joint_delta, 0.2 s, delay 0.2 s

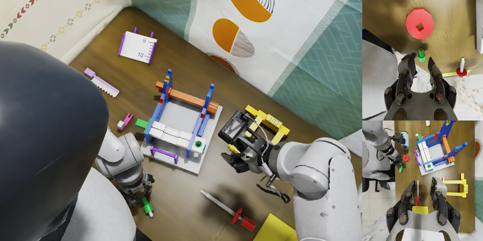R joints -26 -21 35 -107 7 -48 67, 361 -178 273, -4 68 -73, 99 -8 -14, 39. L joints 30 -68 7 -112 -133 26 67, 172 -28 55, -12 -23 -97, 87 -49 1, 27. Camera 113 -203 1105, 28 19 -94, 55 -83 0

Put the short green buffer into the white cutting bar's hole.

R500500500500500500500501 L516483515538525507477501
